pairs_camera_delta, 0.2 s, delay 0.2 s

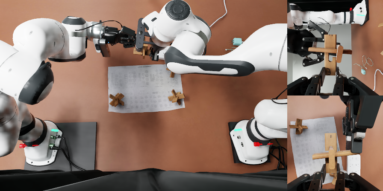R 38 -195 918, -17 14 97, 9 -98 16, 27. L -8 -249 925, 99 17 -4, -1 32 95, 27. Camera 1102, 1 -33 -94

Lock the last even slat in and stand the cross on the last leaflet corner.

R: position x=-3 y=+4 z=+1 rotation rx=+1.5 ry=-1.1 rz=+0.4 grip=-26 | L: position x=-1 y=-1 z=-2 rotation rx=-0.2 ry=+0.1 rz=-0.2 grip=-27
